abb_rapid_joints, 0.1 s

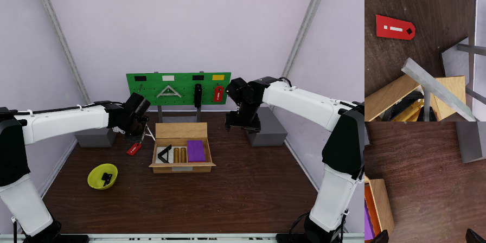R joints 30 105 98 -69 11 38, 362 -237 186, 30 -6 -95, -17 -98 1, 84. L joints -38 100 79 -38 -17 -108, 373 171 160, 57 -7 -82, 79 -24 57, 4. Camera -162 2 664, 77 0 -63, 0 -100 0
T_ROB_R: MoveAbsJ [29.5,104.6,98.3,-69.5,11.4,37.9], vmax, fine, tool0;
T_ROB_R: g_MoveTo 83.7;
T_ROB_L: MoveAbsJ [-37.9,99.5,78.9,-38.2,-16.9,-108.5], vmax, fine, tool0;
T_ROB_L: g_MoveTo 4.4;

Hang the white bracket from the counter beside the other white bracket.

T_ROB_R: g_MoveTo 83.1;
T_ROB_L: MoveAbsJ [-41.4,97.7,74.9,-18.8,-28.4,-108.1], vmax, fine, tool0;
T_ROB_L: g_MoveTo 0.0;
